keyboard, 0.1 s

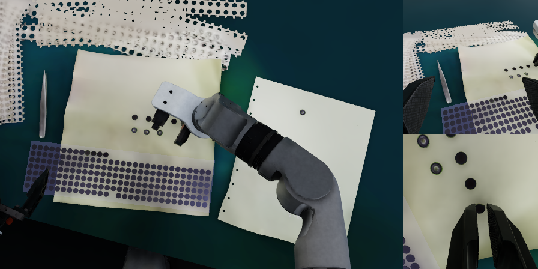R -26 847 174, -31 94 15, 45 1 89, 9. L -279 707 80, 38 31 87, 92 -6 -38, 82. Camera 864, 0 98 17, 100 0 0

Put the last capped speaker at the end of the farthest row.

R> z15
